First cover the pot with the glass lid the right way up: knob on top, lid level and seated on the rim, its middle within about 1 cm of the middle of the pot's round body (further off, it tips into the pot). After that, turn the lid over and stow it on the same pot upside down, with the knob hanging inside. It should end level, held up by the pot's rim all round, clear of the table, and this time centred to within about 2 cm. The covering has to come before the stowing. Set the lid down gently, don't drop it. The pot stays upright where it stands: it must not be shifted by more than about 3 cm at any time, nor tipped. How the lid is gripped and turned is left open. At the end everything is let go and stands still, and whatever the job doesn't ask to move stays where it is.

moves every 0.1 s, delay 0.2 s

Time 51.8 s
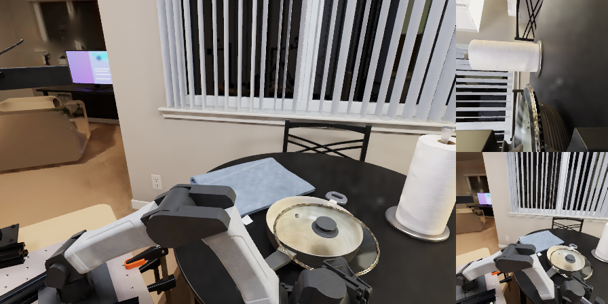C524 R567623360577508564499599489019

R497488502493501501486
R497484502491502503489
R496465506486502500489
R497450508482503497490
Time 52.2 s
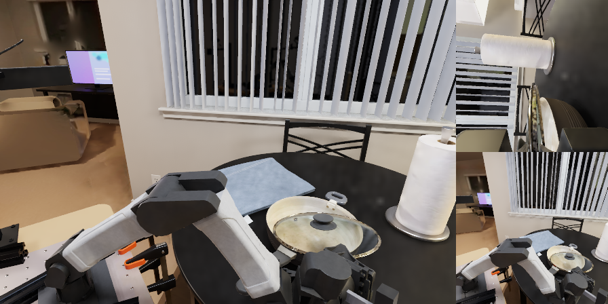C524 R566613362574510566500599486011

R499436509479500494491
R504421508478498489492
R508430502483497485492
R506421504483494481493
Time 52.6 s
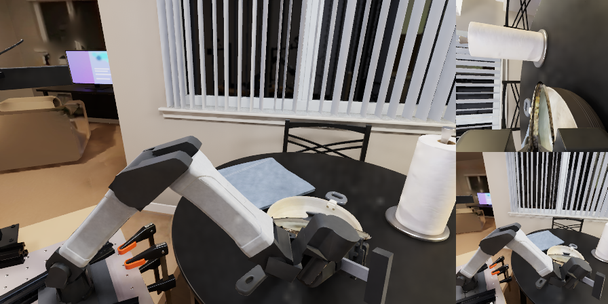C524 R563604368570530565489594468008

R500414506481491482493
R501419504485492482493
R503426501490493479493
R494418507490491480493
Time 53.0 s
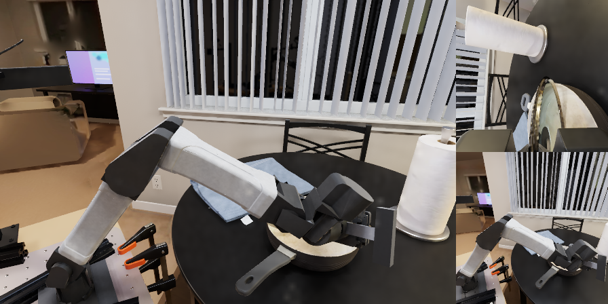C524 R563595371567541562492587452008

R492422508493492483493
R496423507496493481493
R489413513493489480493
R489417513495491483493
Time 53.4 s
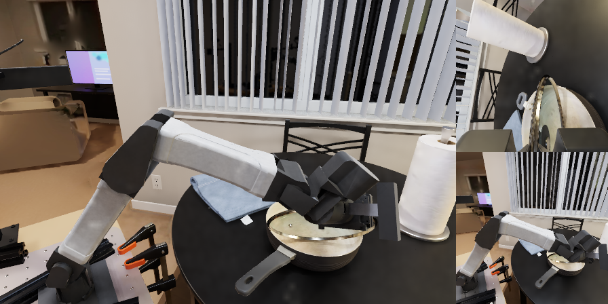C524 R562591371566545560497582442008

R493420514498491481493
R495427513501492481493
R486422516496490482493
R486423514497491483493
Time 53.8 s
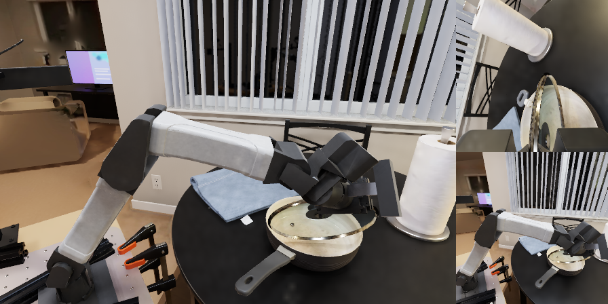C524 R561587372564548560501577437008

R490423513499491481493
R493428511502492482493
R484422515496490482493
R485423514497490483493
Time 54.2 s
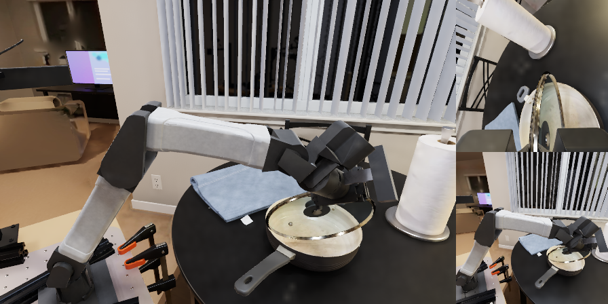C524 R559584374562551559504573432008

R489424514499491481493
R484425519495488480493
R485430515497490482493
R489430513499491481493
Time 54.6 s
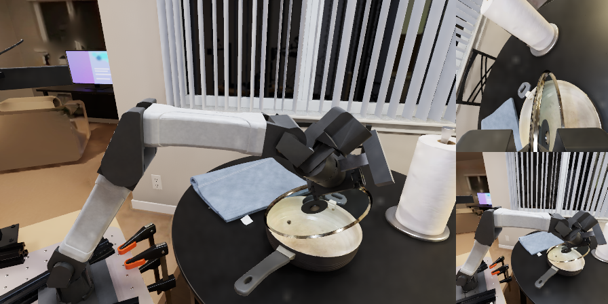C524 R556581376560555558508568427008

R483430517495489481493
R477429521490487480493
R482430520492488479493
R481434524490487477493
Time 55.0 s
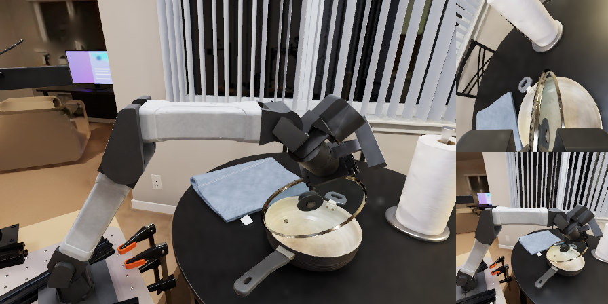C524 R552576380557559557515561422008

R482439524487486477493
R481440525484486476493
R482443526482485475493
R485447525482485474493
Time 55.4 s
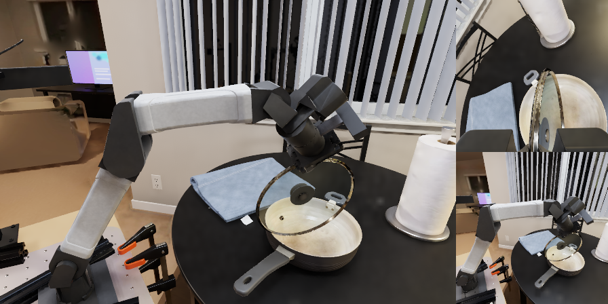C524 R546573389554563556530548417008

R488451520482486473493
R490453516482486472493
R490456511482487472493
R490458509482487472493
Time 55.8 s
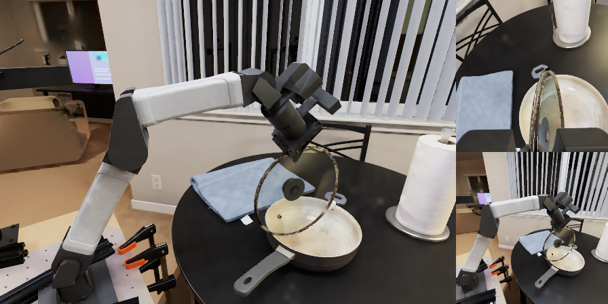C524 R541573399553567552548526417008

R492462508482486472493
R495465508483486472493
R499469507483486472493
R501471508483486472493
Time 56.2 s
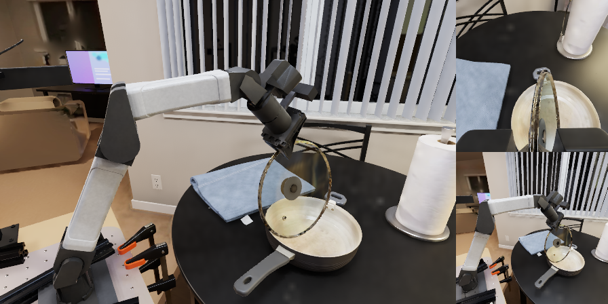C524 R538575404557567547562501422008

R505472504483487471493
R506471501483488470493
R505472500484488470493
R505473501484487469493
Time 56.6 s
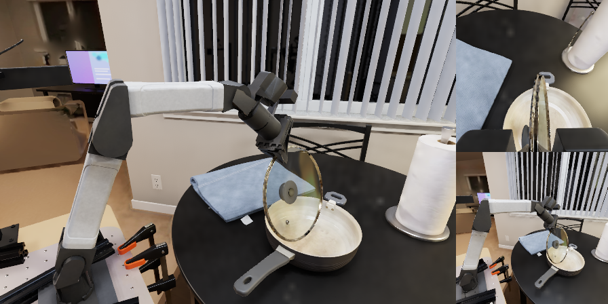C524 R538583410560566545572479434008

R505474500484487469493
R506475500484487468493
R506477498484487468493
R507478497484487467493
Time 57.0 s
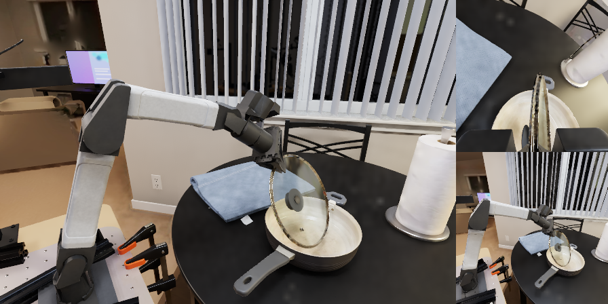C524 R537593412566560545574457449008

R507480495485488466493
R508480495485488466493
R507482495485488466493
R506486497485487466493
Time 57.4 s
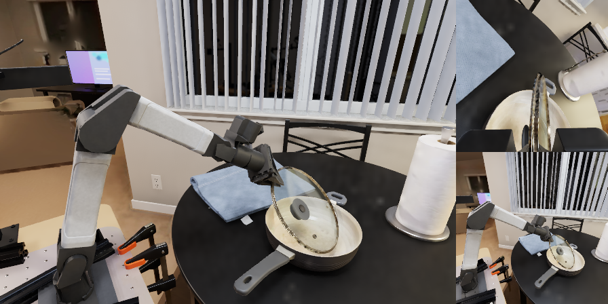C524 R537604412573550547568436464008

R505491498485488467493
R505497500485489471493
R505504500485491476493
R505499501488493483493
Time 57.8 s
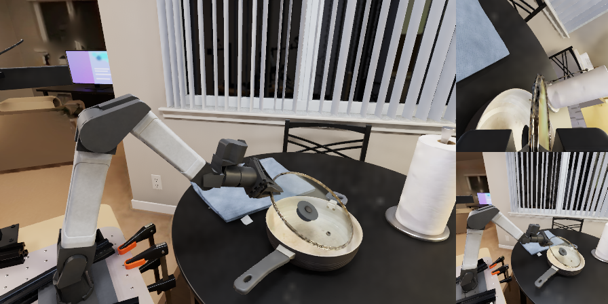C524 R536609410580533551550417476008

R506494501490494484493
R507488502493495483493
R507490502493495483493
R507488503493495484493
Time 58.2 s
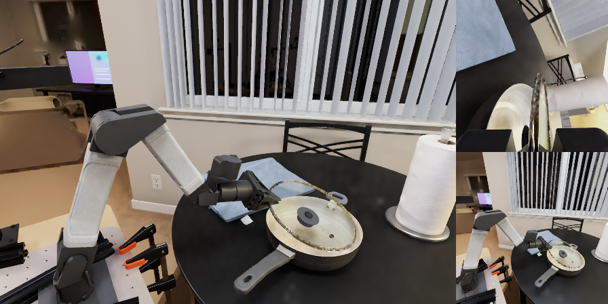C524 R535616409580531552544412484008

R508486503493495484493
R507486504493495485493
R507486504494495485493
R507486504494495485493
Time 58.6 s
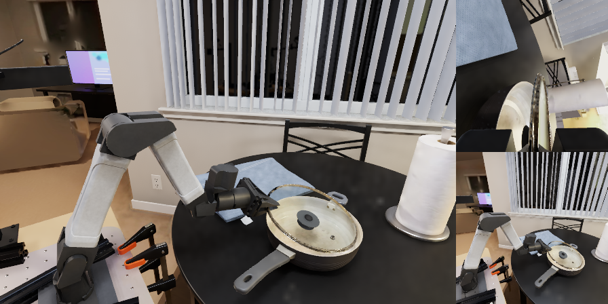C524 R534620408581527552539409488008

R507484505495495486493
R507481505495495488493
R508479505496496489493
R508479505497496489493
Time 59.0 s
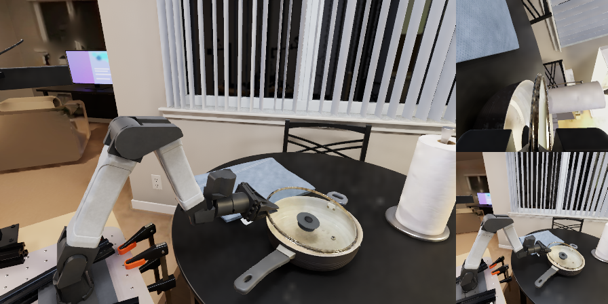C524 R534622408581526552536407490008

R508478505497496489493
R508479505497496489493
R507479505497496490493
R507480505497497491492
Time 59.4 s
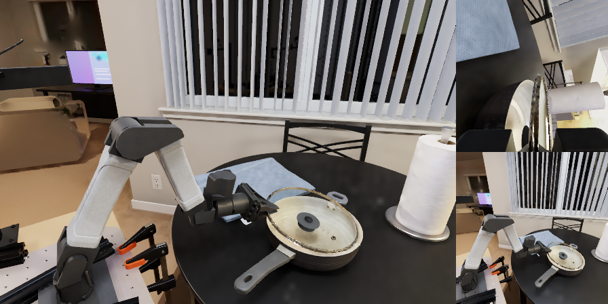C524 R534622408581525553534406491008

R506483503498499493492
R507485500499501495492
R507487499501502496492
R506488499501502497492
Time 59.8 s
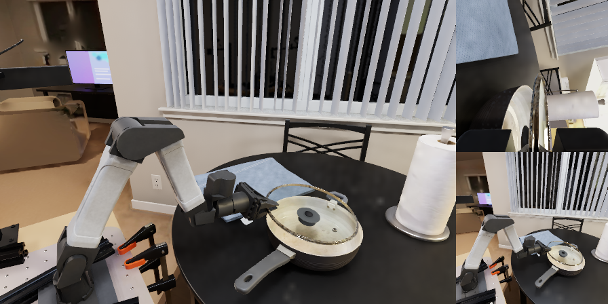C524 R534620409580522556530405496008

R505490500
R503493499
R502496499
R501497498
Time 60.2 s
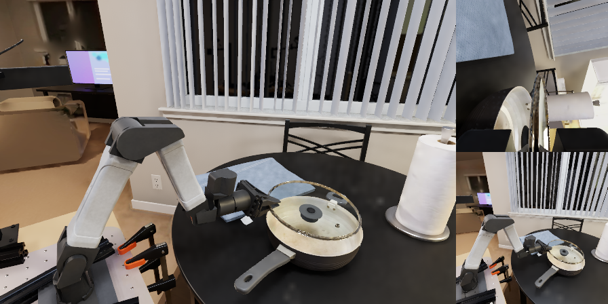C524 R536618410580520556528404495008

R501498498
R500498499
R500498500
R500498500
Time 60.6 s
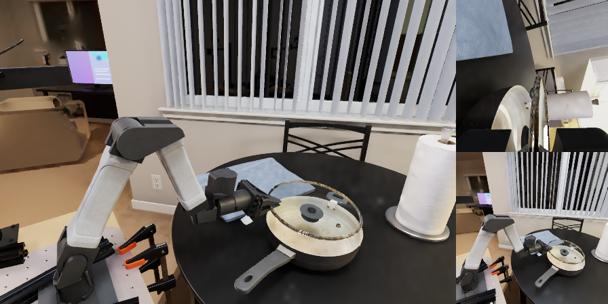C524 R536618409581520555527404495008

R500498500
R500498501
R500498501
R500498501
R500498501
R497500497500499502492
R494502494500499504492
R491504491499499506492
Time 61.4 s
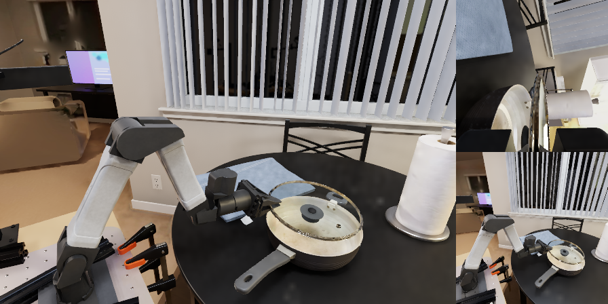C524 R536618409581521555528404495008

R489502490500499506492
R487503490500498505492
R485507491499498505492
R486511494499497506492
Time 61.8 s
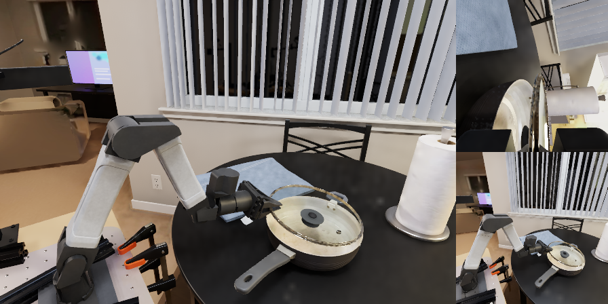C524 R536618406581525553532405495008

R486516496499497506492
R487518497499497504492
R487519497499498503492
R488519497499498503492
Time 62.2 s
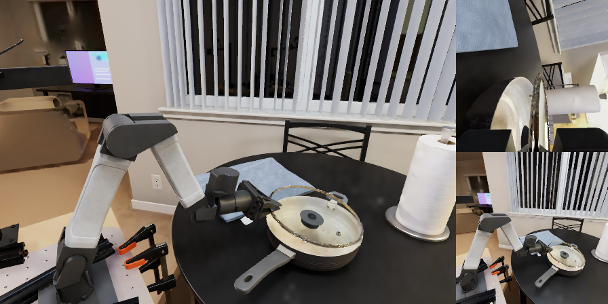C524 R535618405580527554534406496008

R488521497498498505492
R488524496498498506492
R488524496498498506492
R488524496498498506492
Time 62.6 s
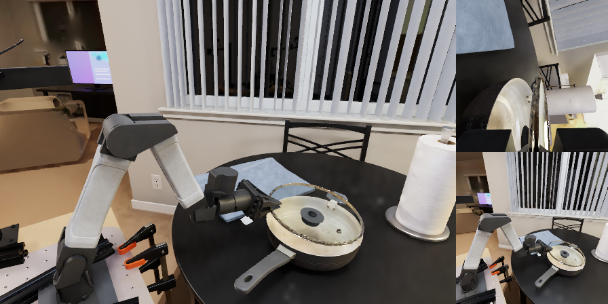C524 R535617406581524554532405495008

R488524496498498506492
R490521497498498505492
R494514499499499503492
R497509500
R499507500
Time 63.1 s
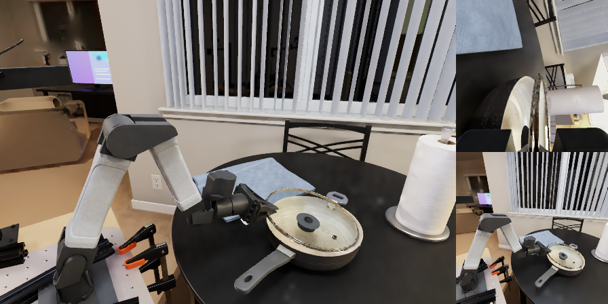C524 R532621404579528555536407496008

R499507500
R499507500
R499504500
hold
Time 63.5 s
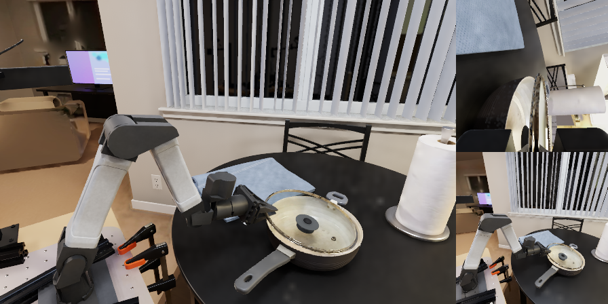C524 R532622404579529555536407497008

hold
hold
R500500500500500500516
R500499500500500500516
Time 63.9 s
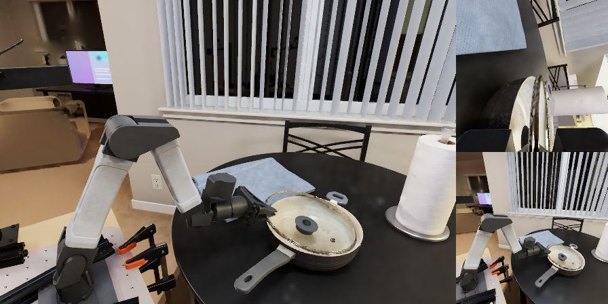C524 R532623405578529555537407497008

R500500500500500500514
R498509500499500505500
R498508499500500504500
R498506499500500503500
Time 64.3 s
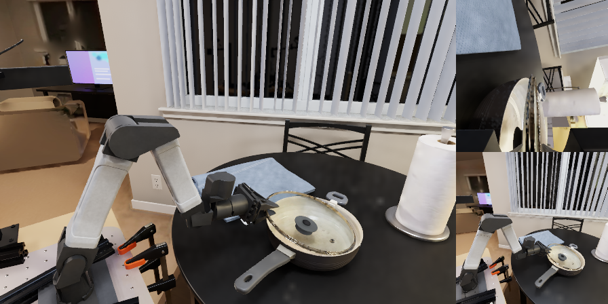C524 R533621405579526556533406498023

R499502500
R493502502503496503500
R487502505504492503500
R477502508506485504500
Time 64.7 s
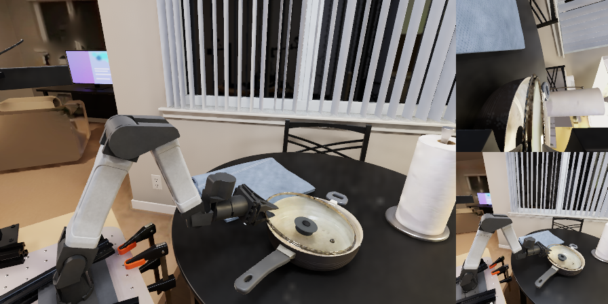C524 R532622405578528555535406498024

R469501512508479505500
R469499520509475506500
R470500526510473507500
R475500533510473506500
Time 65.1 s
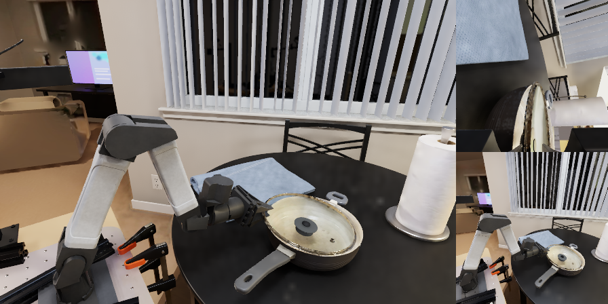C524 R527622406569527567538407499024

R479501534509475506500
R484502532508478506500
R490505523506484505500
R491512518504487507500
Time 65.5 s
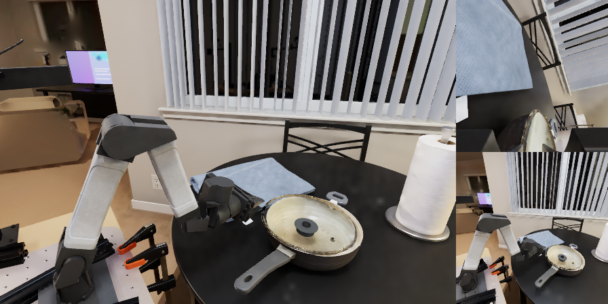C524 R522618414551521583539408499024

R492519515502489508500
R493521514502490508500
R494521512501491509500
R494522511501491509500
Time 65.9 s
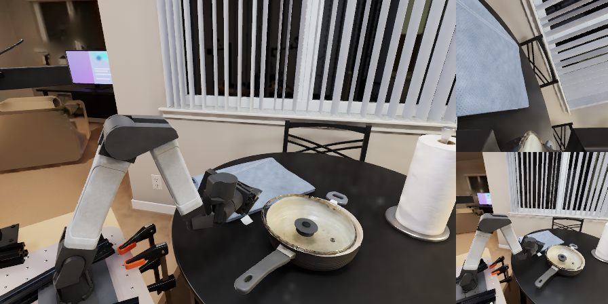C524 R522616419542517589539408499024

R494520511501492508500
R494521511501492508500
R494522509501493508500
R494522506500495508500
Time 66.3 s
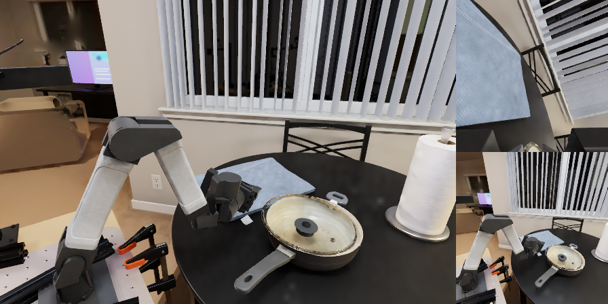C524 R521616422535516592540408500024

R495521504500497508500
R496520502499498507500
R496520502499498507500
R496519502499498506500
